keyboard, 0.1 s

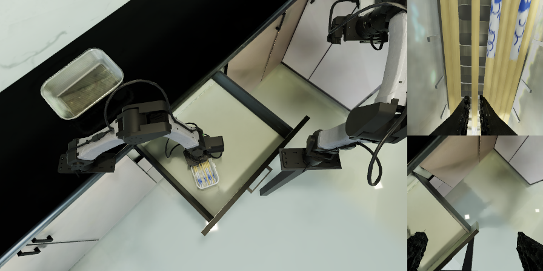R 404 581 527, -3 90 44, 100 3 2, 94. L -40 1058 294, -1 100 0, 93 1 37, 13. Camera 894, -1 93 36, 100 1 0

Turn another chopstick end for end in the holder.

L> r14 w1 l1 z7
